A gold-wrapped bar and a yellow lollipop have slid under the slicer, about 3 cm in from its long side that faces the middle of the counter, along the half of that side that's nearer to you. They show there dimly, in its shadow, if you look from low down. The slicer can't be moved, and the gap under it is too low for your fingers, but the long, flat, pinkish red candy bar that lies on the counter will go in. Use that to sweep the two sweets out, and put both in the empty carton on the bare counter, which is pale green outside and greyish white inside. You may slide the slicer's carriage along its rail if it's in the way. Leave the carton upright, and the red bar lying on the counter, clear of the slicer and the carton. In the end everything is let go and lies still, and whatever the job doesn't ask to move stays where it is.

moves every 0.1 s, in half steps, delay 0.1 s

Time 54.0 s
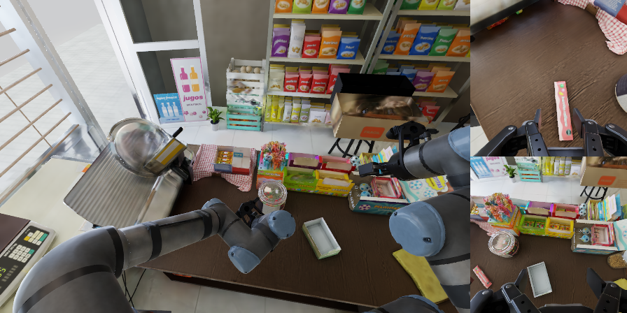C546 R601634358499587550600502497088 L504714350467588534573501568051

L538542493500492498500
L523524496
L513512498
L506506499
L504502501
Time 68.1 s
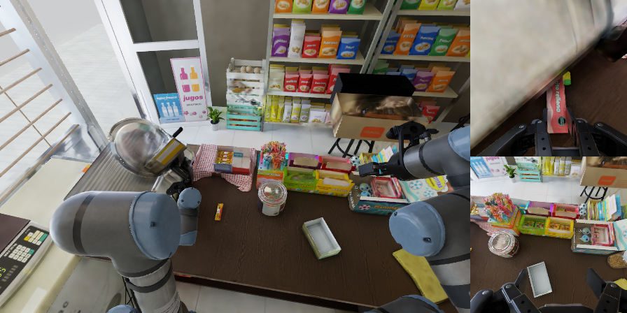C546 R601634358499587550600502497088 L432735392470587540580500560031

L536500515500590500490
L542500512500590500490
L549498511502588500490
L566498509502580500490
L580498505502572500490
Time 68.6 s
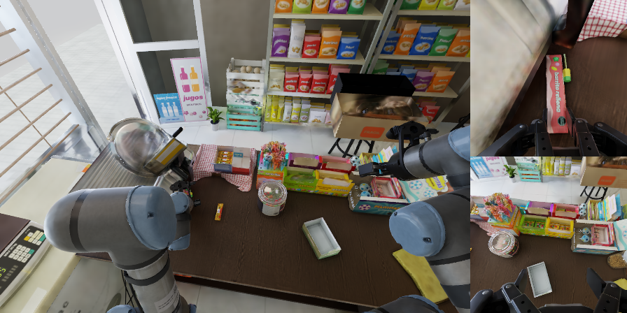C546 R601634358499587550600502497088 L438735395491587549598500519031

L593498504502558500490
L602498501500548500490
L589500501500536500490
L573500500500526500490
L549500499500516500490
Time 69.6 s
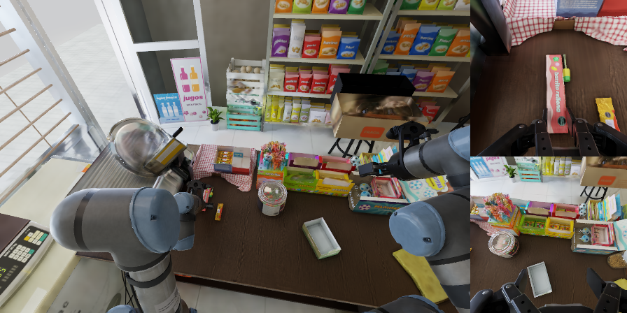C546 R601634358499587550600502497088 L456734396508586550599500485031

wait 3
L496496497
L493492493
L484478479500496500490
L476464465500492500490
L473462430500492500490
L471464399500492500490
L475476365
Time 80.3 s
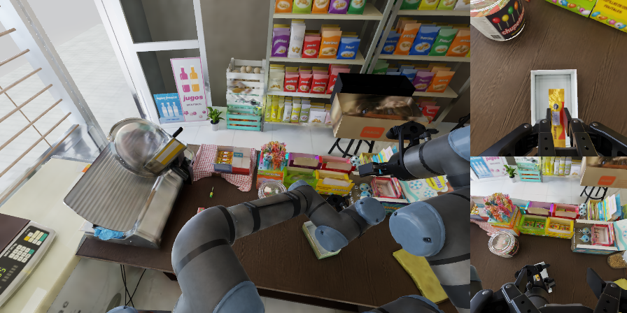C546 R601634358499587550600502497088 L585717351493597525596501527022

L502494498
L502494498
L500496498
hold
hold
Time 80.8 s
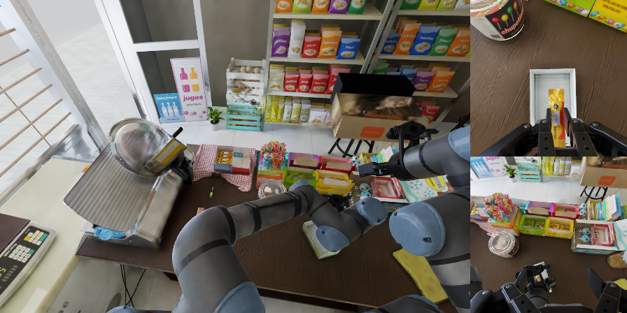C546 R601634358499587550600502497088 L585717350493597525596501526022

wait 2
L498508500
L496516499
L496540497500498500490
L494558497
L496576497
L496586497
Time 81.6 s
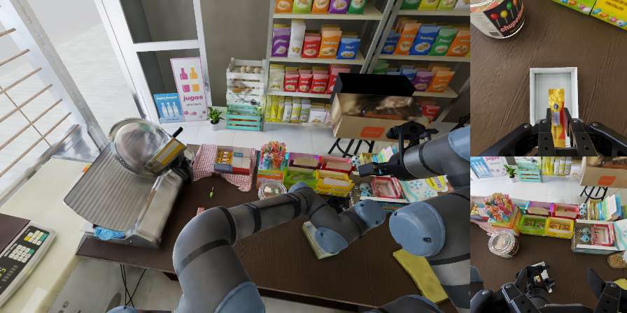C546 R601634358499587550600502497088 L585720350493597525596500527022

L498578498
L498570500
L498550500500498500514
L498534500500498500511
L498522500500500500511
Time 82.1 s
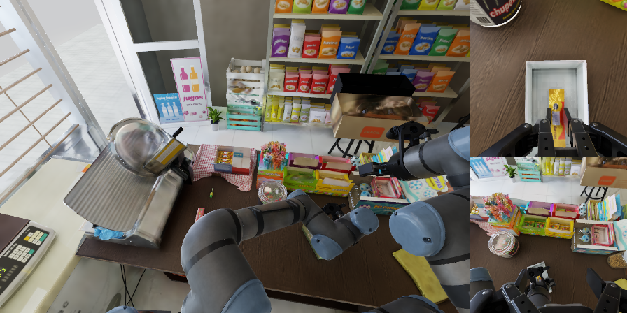C546 R601634358499587550600502497088 L585730350493597525596500527022

L500514500500500500511
L500510500500500500507
L500508500
L500504500
hold
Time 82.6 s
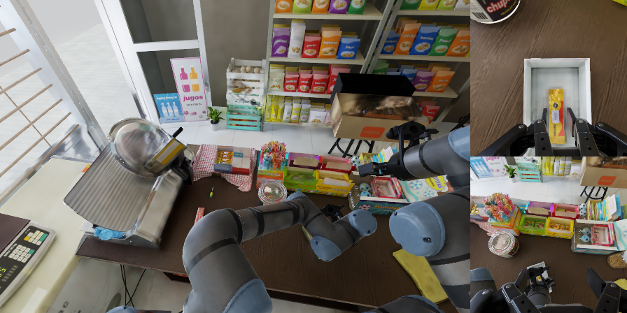C546 R601634358499587550600502497088 L585732350493597525596500528033

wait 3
L500492500
L500484500
L500456500
L500428502
L483404505
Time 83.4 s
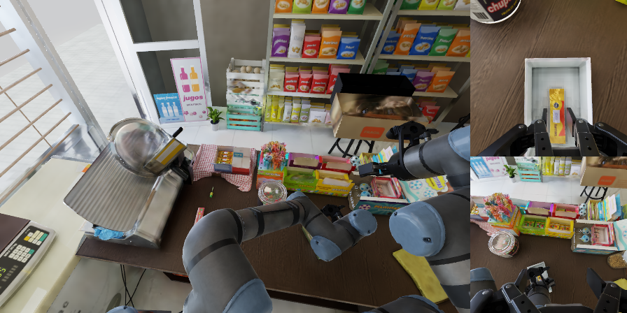C546 R601634358499587550600502497088 L585731350492597525596501528033

L466388510502504500500
L423402520502506500500
L384420529502510500500
L346446537502514500500
L318464544502516498500
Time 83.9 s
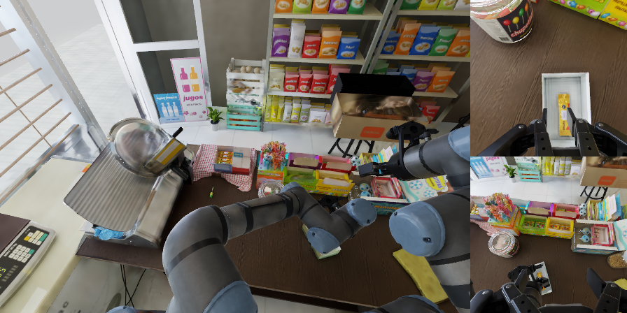C546 R601634358499587550600502497088 L577717352493596525597501526033

L301476549502518498500
L291484549504518499500
L287488550504518501500
L285490550504518501500
L286492552504518501500
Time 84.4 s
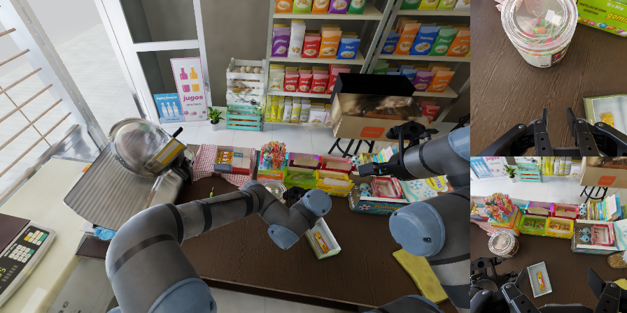C546 R601634358499587550600502497088 L544714360495596527599500516033

L288494555504518501500
L297502569504518499500
L309508581504518499500
L322518600502518498500
L335526615502518500500
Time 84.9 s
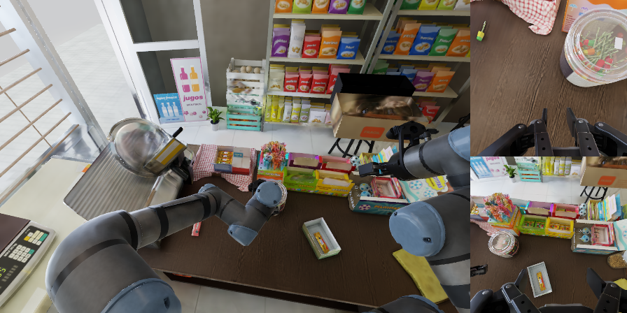C546 R601634358499587550600502497088 L516714369498596529600500507033

L343532627504518501500
L348536634504518501500
L349538636504518499500
L349542638504518499500
L351542638504518499500
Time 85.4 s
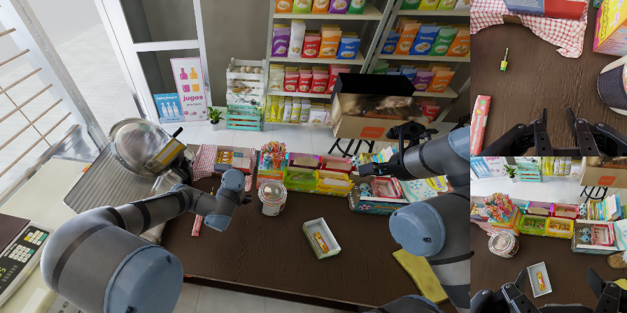C546 R601634358499587550600502497088 L493719388500595531600500498033

L351542638504518499500
L363538628502516500500
L375534618502514500500
L403524591502512500500
L428518568502508500500
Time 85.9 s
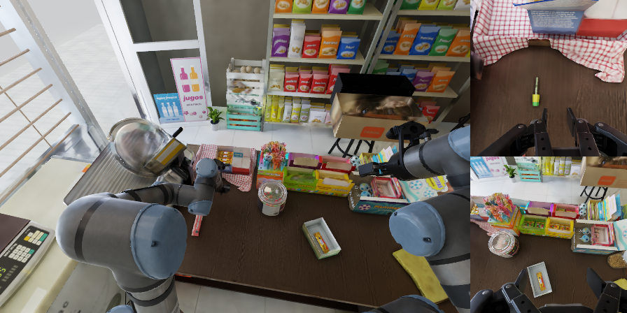C546 R601634358499587550600502497088 L472725407503595532599500489033

L455510542
L475506526
L487502514
L494500509
L497498506
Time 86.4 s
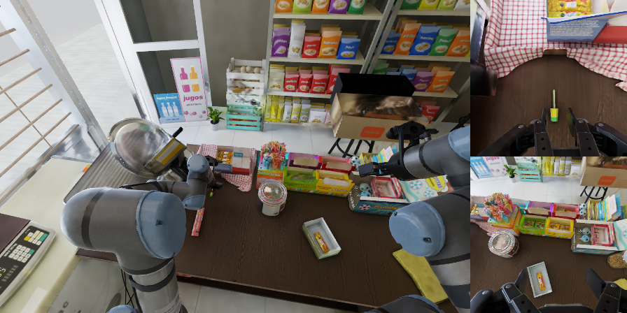C546 R601634358499587550600502497088 L465727414504595532599500487033

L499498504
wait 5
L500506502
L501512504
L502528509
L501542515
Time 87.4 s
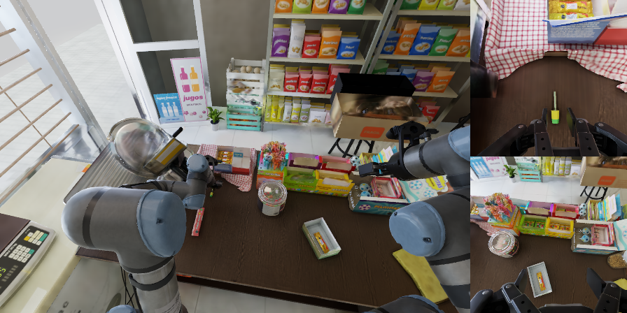C546 R601634358499587550600502497088 L465727415504595532599500486033

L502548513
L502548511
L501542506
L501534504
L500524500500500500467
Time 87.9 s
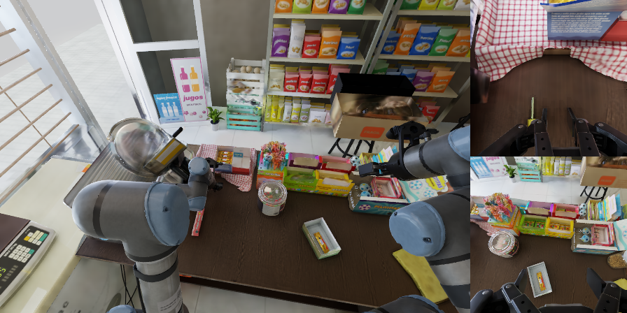C546 R601634358499587550600502497088 L465734417504594533599500486033

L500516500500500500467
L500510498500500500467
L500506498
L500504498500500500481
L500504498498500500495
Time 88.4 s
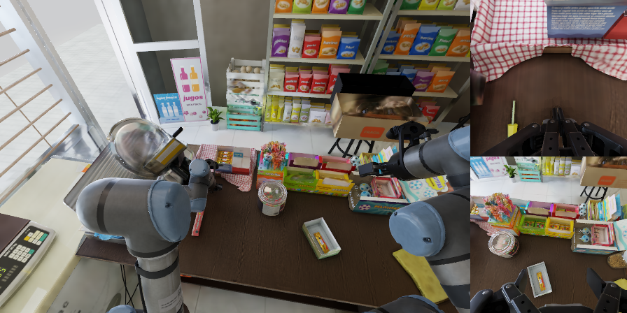C546 R601634358499587550600502497088 L465736417504594533599500486002

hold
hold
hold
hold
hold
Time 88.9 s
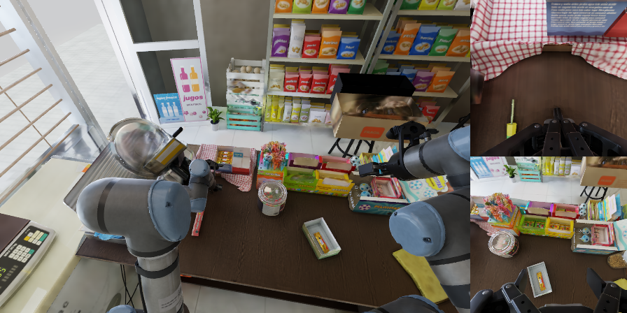C546 R601634358499587550600502497088 L465736416504595532599500486000

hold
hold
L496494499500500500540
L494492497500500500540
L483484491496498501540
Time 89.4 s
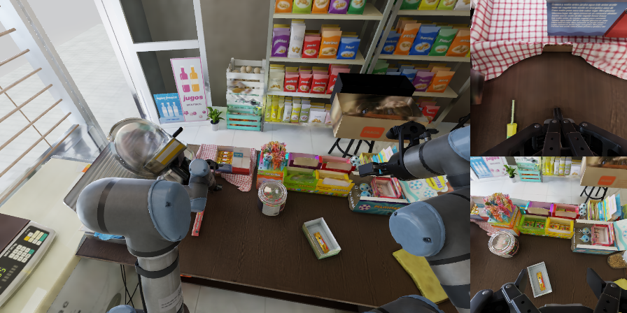C546 R601634358499587550600502497088 L465736417504595532599500487000

L474476487494496501540
L461480482492494500540
L450484482489492502540
L450490486490492500540
L453496489492494500540
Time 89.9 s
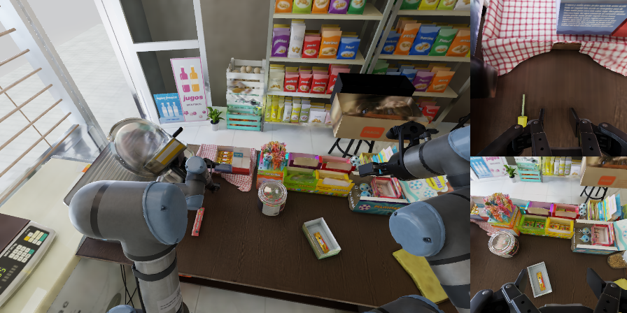C546 R601634358499587550600502497088 L461734415503596529599500489046

L463500493494496501536
L474500497498498502521
L484502497498500500509
L490500498500500500507
L494500497
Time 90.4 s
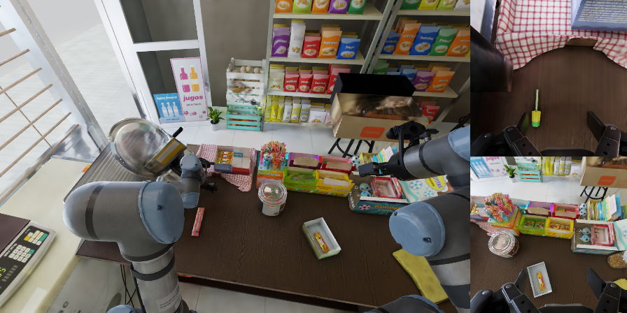C546 R601634358499587550600502497088 L455733414502597526600500491087

hold
hold
hold
hold
hold
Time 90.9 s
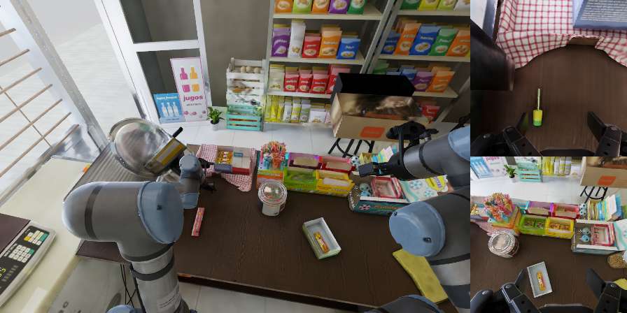C546 R601634358499587550600502497088 L455733414502597526600500491087

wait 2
L500504502
L500508502
L500518502
L500530500
L500536500
L500540500
L504532499
L511524498
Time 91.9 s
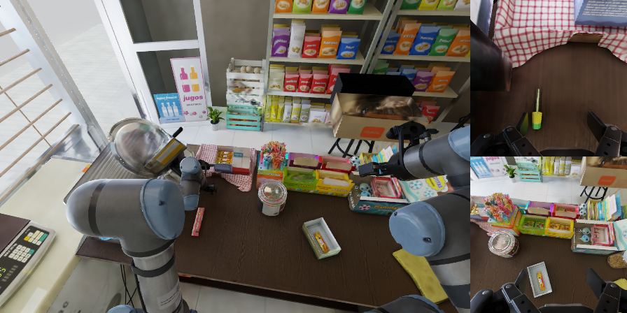C546 R601634358499587550600502497088 L455737414502596526600500491087

L523516494500502500500
L536510491500504500500
L551508489500506500500
L561506487498506500500
L570504487498506500500
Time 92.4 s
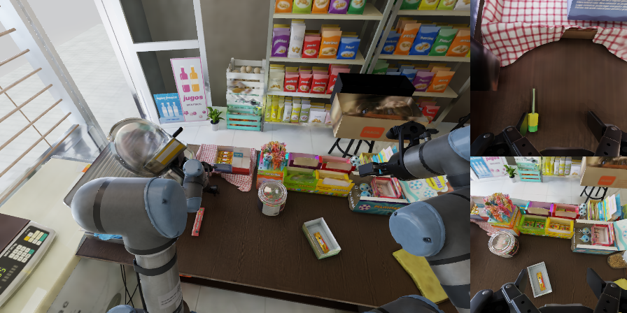C546 R601634358499587550600502497088 L459739413503596526599500490087

L574502486
L574502486500504502500
L572502485500504502500
L553494490
L536484493
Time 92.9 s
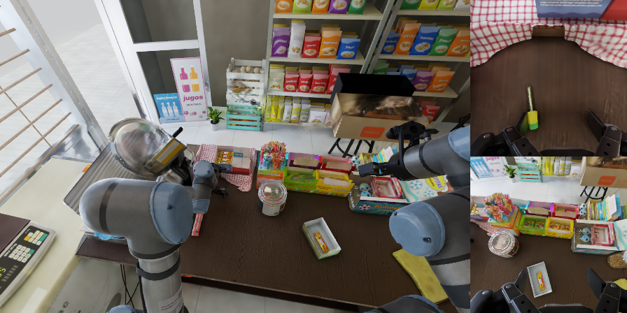C546 R601634358499587550600502497088 L469739411503596526599500487087

L509470498
L485456503
L466450508500502500460
L453450511500502500460
L457460510500500500460
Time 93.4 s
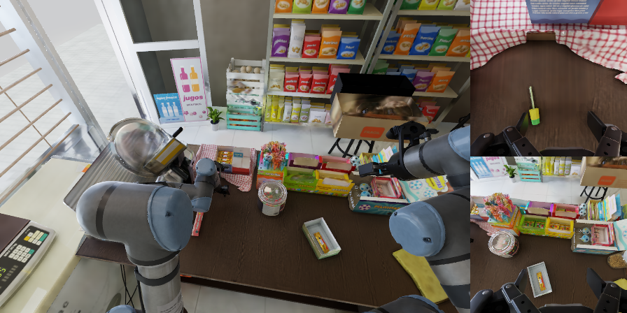C546 R601634358499587550600502497088 L470735411503597526599500486087

L464470509
L475482505500500500464
L485488503500500500478
L491494502500500500490
L496498501500500500490
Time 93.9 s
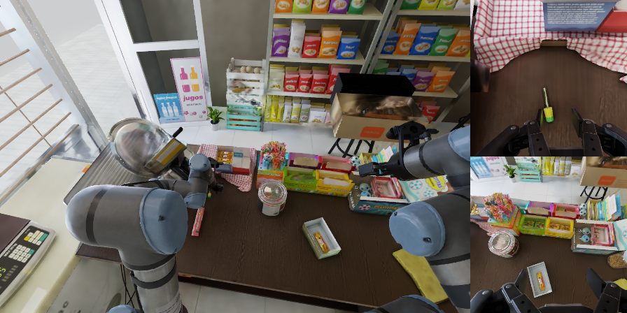C546 R601634358499587550600502497088 L465730412503597526599500486043

hold
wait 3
L498502502500494500500
L495504505502490498500
L488512510504478499500
L483518515506466499500
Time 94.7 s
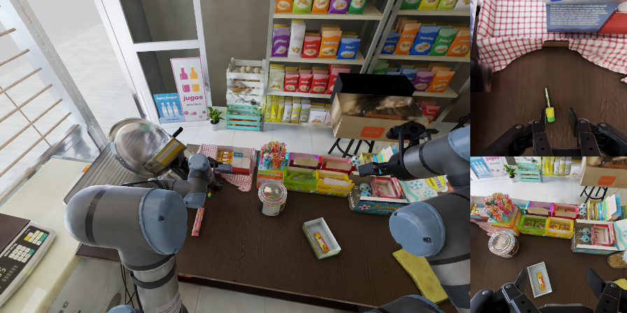C546 R601634358499587550600502497088 L465730412503596526599500488037

L483528513506468499500
L486534511504474501500
L493534507502484500500
L495530503502492500500
L498522502500496500463
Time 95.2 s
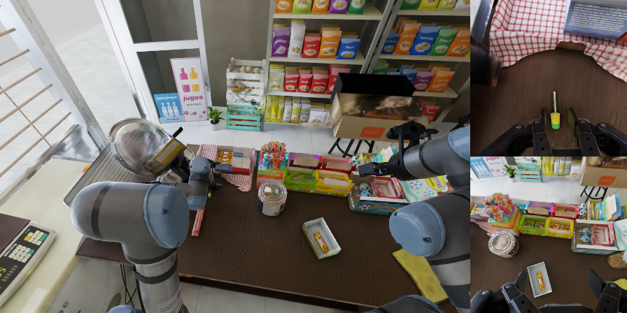C546 R601634358499587550600502497088 L462734414500596529600500501037

L500516500500498500463
L500510500500498500463
L500506500
L500504500500500500476
L500504498500500500489
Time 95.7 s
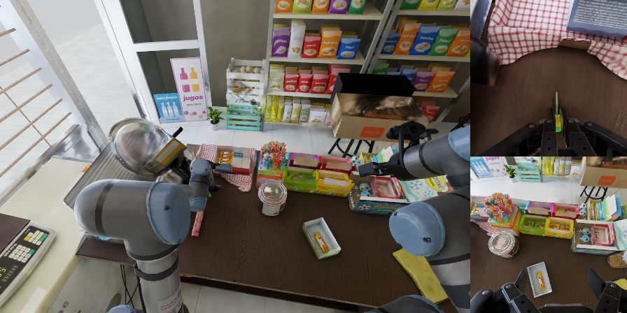C546 R601634358499587550600502497088 L462736414499596529600500503011

L500504498500500500489
L500504498500500500489
hold
hold
L503498496
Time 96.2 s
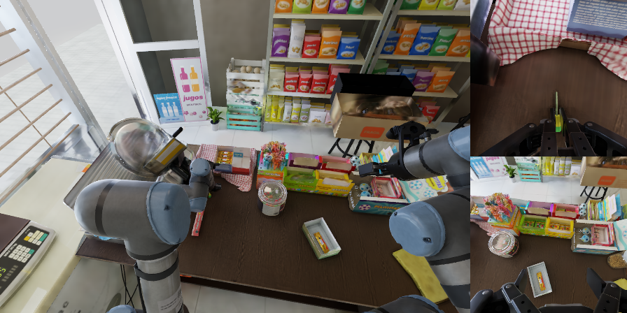C546 R601634358499587550600502497088 L462736415499595530600500503011

L503494494
L512476488500502500490
L522460480498504500490
L547440458500516500490
L571430438500526500490
L603428408500542500490
L628430386498556500490
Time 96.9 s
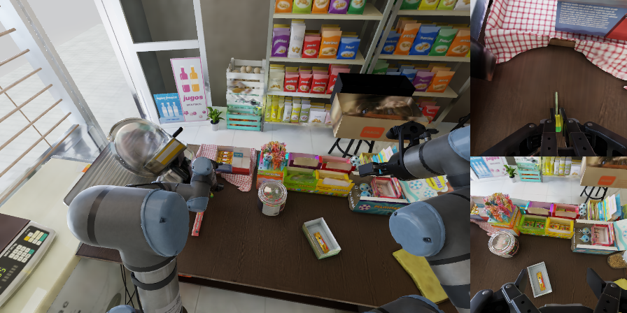C546 R601634358499587550600502497088 L467730410501596529600500498011

L648434368498566500490
L658438357498572502490
L667442353498574502490
L671444354498576502490
L681454366498574500490
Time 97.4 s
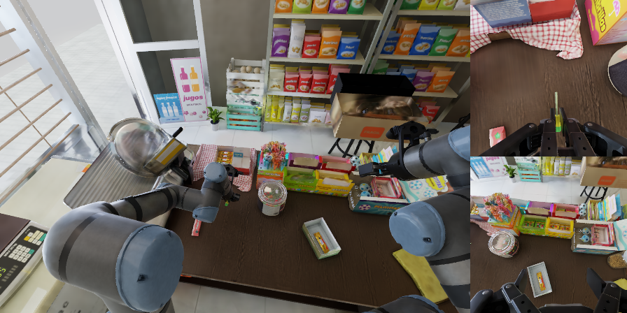C546 R601634358499587550600502497088 L492720389511596526592500461011

L688462380498572500490
L700474402500568500490
L711484419500564500490
L719496432500562502490
L726502440500560502490
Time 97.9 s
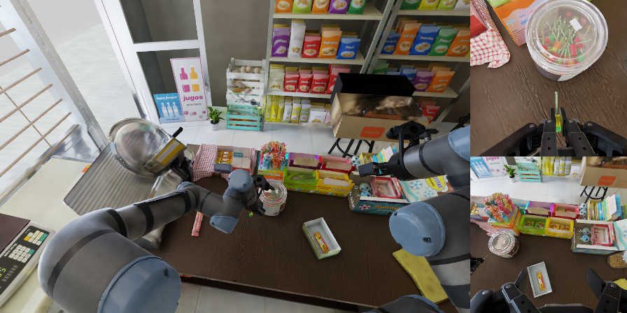C546 R601634358499587550600502497088 L518715374518596520575500434011

L729506444500560502490
L732508447500558502490
L730508449500558500490
L730508451500558500490
L708508455498552500490
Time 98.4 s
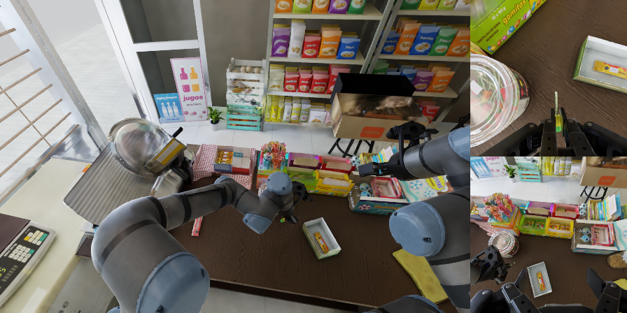C546 R601634358499587550600502497088 L555716366523596513549500413011

L690506457498548502490
L643506467500536502490
L605504475500526500490
L564502484500516500490
L536500491500510500490
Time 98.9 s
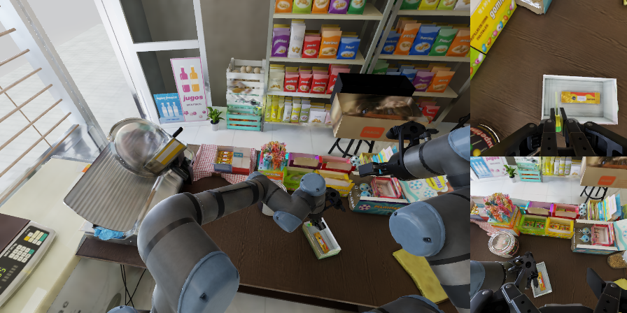C546 R601634358499587550600502497088 L577717361525597508531500405011

L519500496
L511498498
L506498499
L504498499
hold
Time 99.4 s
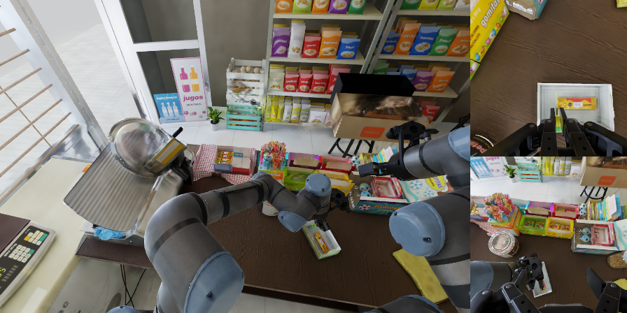C546 R601634358499587550600502497088 L580717360525597507528500404011

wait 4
L498510502
L497518504
L497540506500502500490
L497560507500504500490
L497574507
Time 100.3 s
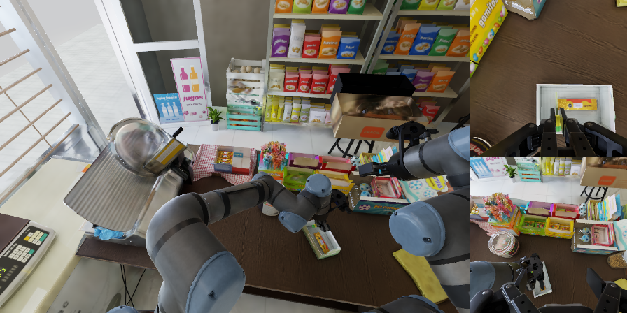C546 R601634358499587550600502497088 L581719360525597507527500404011

L499582506
L497574504
L498566502
L498546502500500500514
L498530500500500500511
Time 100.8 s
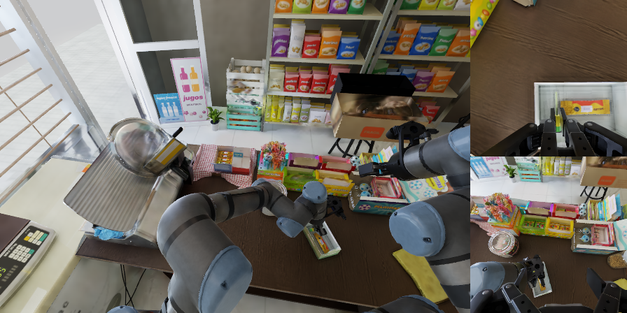C546 R601634358499587550600502497088 L581730361525597507526500403011

L498518500500500500511
L498510500500500500511
L498506502
L500504502
hold
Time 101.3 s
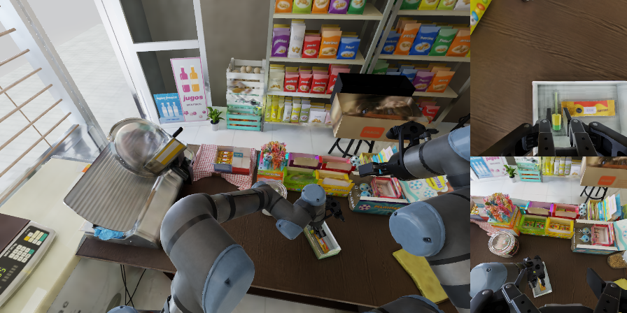C546 R601634358499587550600502497088 L581733361525597507526500403021

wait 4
L500492500
L500486500
L500458500
L500430500
L496394499
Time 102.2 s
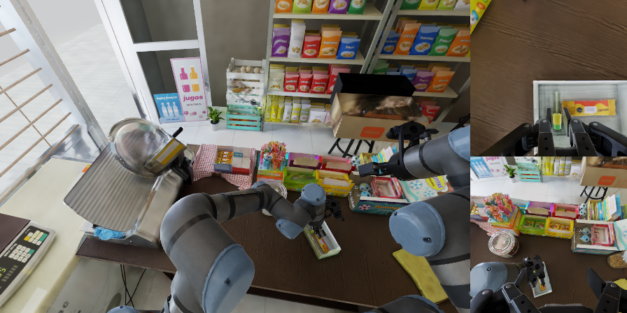C546 R601634358499587550600502497088 L581732361525597507526500403021

L491370496
L475350493500500500540
L460340488500500500540
L450344486500500500540
L444352483500500500540
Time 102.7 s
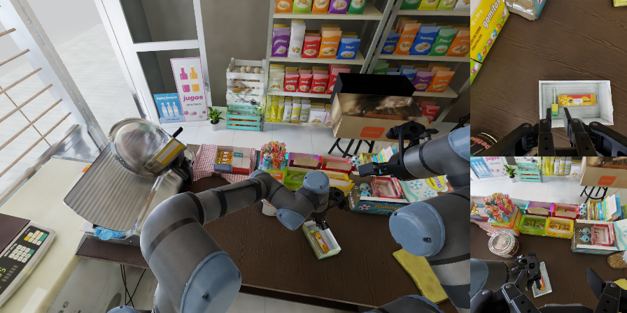C546 R601634358499587550600502497088 L578713361525597507526500403028

L452384487500500500540
L461414488500500500537
L475446491500500500525
L485468493500500500525
L493482497500500500514
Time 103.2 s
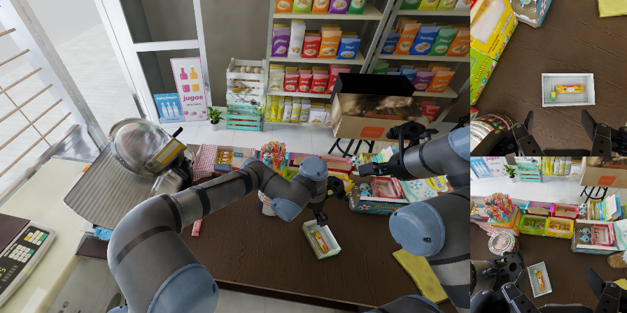C546 R601634358499587550600502497088 L572697359525597507526500403079

L494490497
L496496497
hold
hold
hold
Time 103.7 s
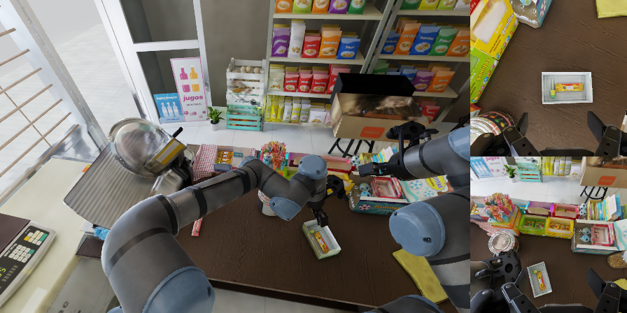C546 R601634358499587550600502497088 L571695359525597507526500403087

hold
hold
hold
hold
hold
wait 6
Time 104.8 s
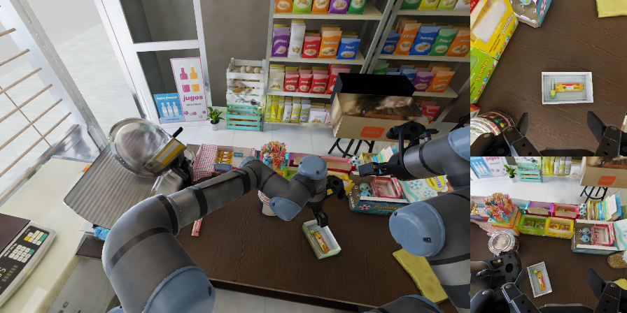C546 R601634358499587550600502497088 L571696359525597507526500403087

hold
hold
hold
hold
hold
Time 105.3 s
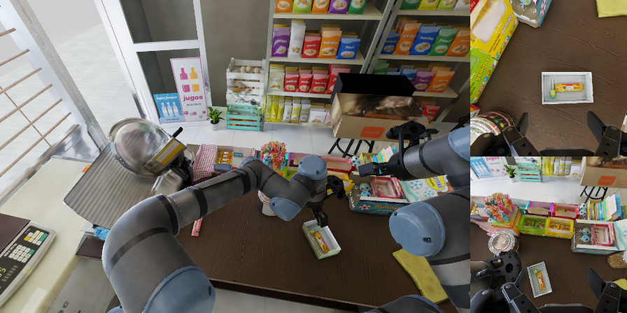C546 R601634358499587550600502497088 L571696359525597507526500403087

done
